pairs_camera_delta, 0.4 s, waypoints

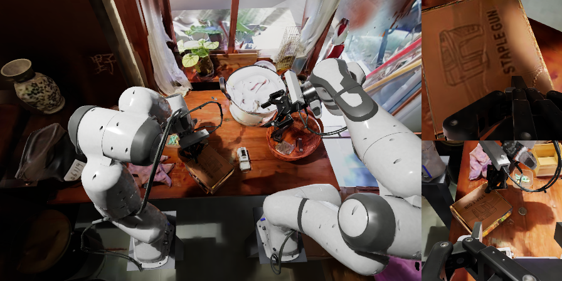R 208 -95 902, -75 36 55, -5 -86 50, 88. L -72 99 1121, 25 83 50, -88 41 -24, 0. Camera 1105, 0 -50 -87

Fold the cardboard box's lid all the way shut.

R: position x=+1 y=+0 z=+0 rotation rx=-0.2 ry=+0.3 rz=+0.0 grip=+1 | L: position x=+0 y=-1 z=+5 rotation rx=+0.3 ry=+0.8 rz=+1.1 grip=+1
